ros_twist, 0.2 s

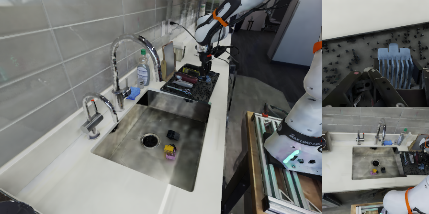R 384 -388 253, -25 4 -97, 24 97 -2, 50. Camera 337 568 688, 26 -75 -60, -93 -37 5

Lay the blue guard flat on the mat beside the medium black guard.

twist: {linear: {x: -0.012, y: -0.133, z: -0.001}, angular: {x: 0.00, y: 0.13, z: 0.13}}
gripper: {position: 0.010}
